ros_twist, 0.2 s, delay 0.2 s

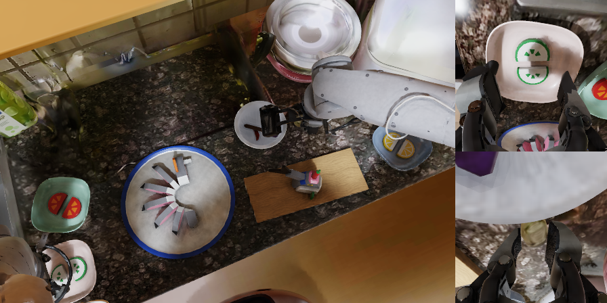R 505 -311 23, 17 -5 -98, 95 -24 18, 29. L 354 337 70, -2 14 -99, 99 14 0, 61. Camera 238 -5 812, 31 -12 -94, -35 -94 0

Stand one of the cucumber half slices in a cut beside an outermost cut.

right_twist: {linear: {x: -0.006, y: 0.001, z: 0.089}, angular: {x: -0.01, y: 0.02, z: 0.00}}
right_gripper: {position: 0.000}
left_twist: {linear: {x: -0.001, y: 0.001, z: -0.032}, angular: {x: 0.00, y: 0.00, z: 0.00}}
left_gripper: {position: 0.062}
